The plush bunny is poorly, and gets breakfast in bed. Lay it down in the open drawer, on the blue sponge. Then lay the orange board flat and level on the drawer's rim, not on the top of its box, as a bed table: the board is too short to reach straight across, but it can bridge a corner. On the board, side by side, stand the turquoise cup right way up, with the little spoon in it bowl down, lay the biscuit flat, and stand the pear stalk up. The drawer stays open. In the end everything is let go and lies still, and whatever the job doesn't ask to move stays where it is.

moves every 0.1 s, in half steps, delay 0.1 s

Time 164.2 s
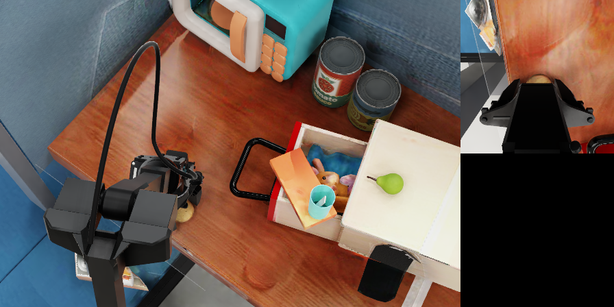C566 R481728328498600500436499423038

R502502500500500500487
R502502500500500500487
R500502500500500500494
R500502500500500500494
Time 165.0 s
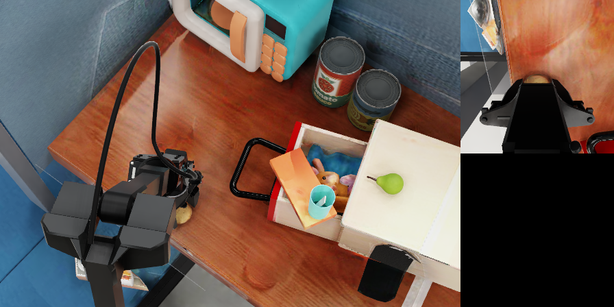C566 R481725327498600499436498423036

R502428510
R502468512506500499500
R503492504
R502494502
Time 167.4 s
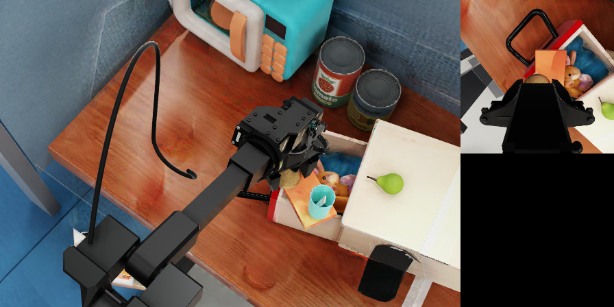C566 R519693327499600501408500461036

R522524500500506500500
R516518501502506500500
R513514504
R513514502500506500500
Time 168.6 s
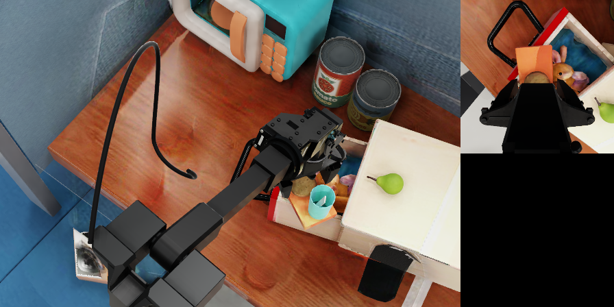C566 R525698327500600502406500466051

R498508498
R498504498
R498504498
hold
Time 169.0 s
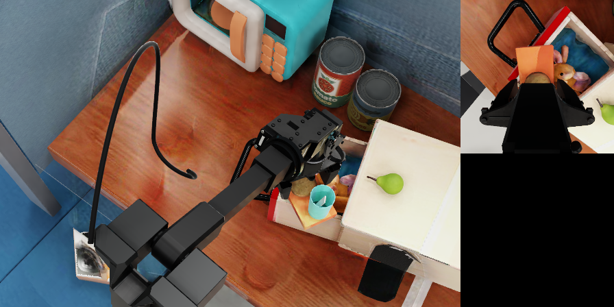C566 R524699327499600501406499466051

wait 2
R500484502
R502470502502500498500
R500450502497494492500
R501428506492486489500
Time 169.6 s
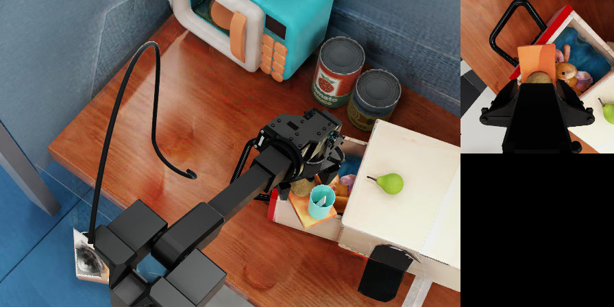C566 R524697326499600498406498466051

R503432508487478482495
R501444508484474479495
R499450506480472479500
R499450506480472479500
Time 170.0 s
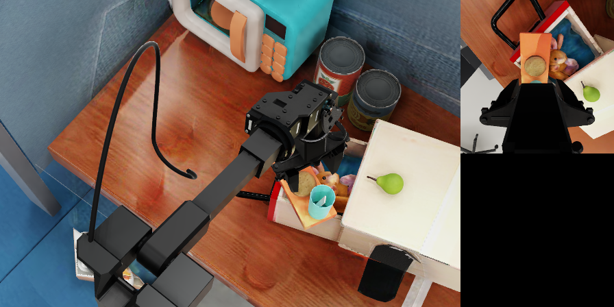C566 R526686326512598486412504452047

R502450510482472479500
R504452509482472479500
R510454508480472479500
R512458508478472480500
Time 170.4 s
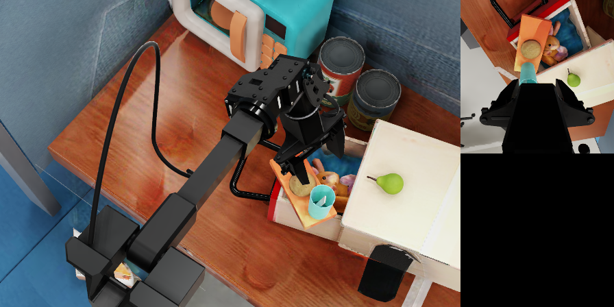C566 R529678326530592475424507435047

R518462507480474481500
R522466508480474481500
R536478508480474479500
R544492506480476481500
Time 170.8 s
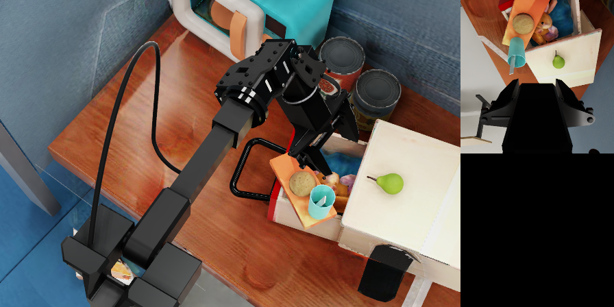C566 R534671326548582469439506421047

R550516505483482487500
R554534506488486490500
R555542500490490492500
R538532499493494495500
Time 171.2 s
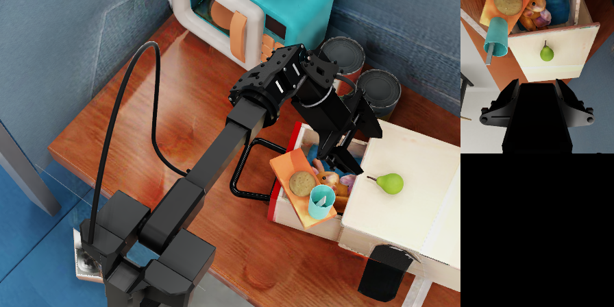C566 R545676328558575469450503414047

R526530497493496495500
R520532498493494495500
R514532497493496497500
R512528498495498497500
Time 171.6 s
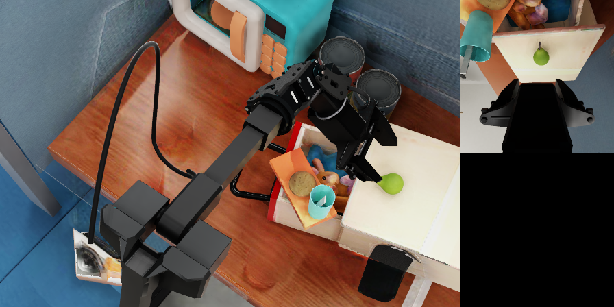C566 R549682328561572468453501412047

R510522498497496496500
R508516499
R508512499498498498500
R508514499
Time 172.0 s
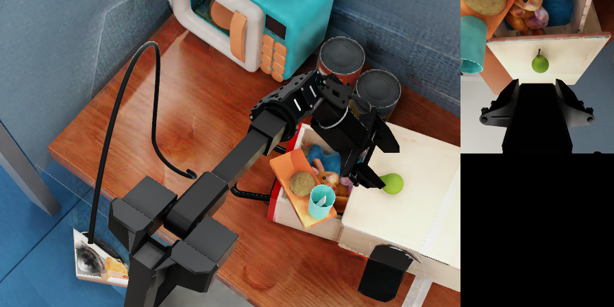C566 R550686328563571468455500411047

R506514499497500496500
R506512499497498496500
R504508499
R502504500
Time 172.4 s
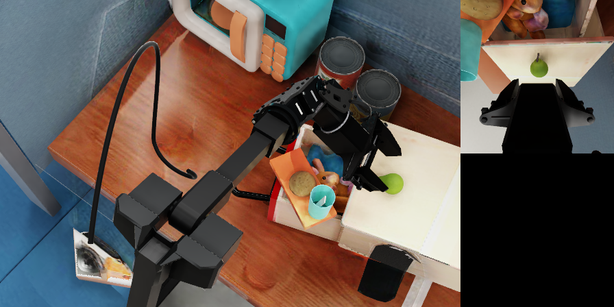C566 R552688327564570468456499410047

hold
hold
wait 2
R508518497
R515536493
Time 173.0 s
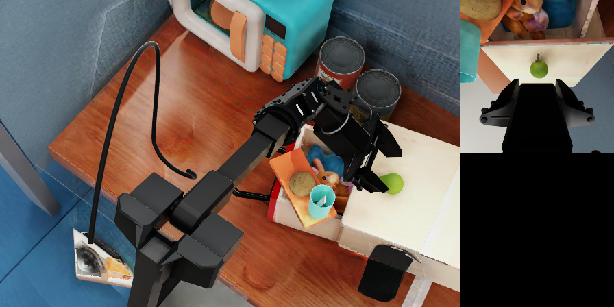C566 R552689328565569469456501410047

R514540489
R512534490
R509522494
R507516495
